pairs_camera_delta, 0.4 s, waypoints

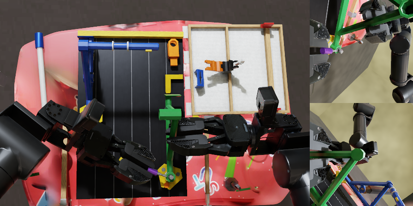R 39 73 728, -100 1 -7, -6 -69 72, 14. L -17 153 761, 85 46 25, -23 75 -62, 13. Camera 858, 8 -14 -99

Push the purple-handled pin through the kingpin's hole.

R: position x=+0 y=+0 z=+0 rotation rx=-0.1 ry=-0.1 rz=+0.0 grip=-14 | L: position x=+3 y=-1 z=+0 rotation rx=+0.1 ry=+0.0 rz=+0.2 grip=-13
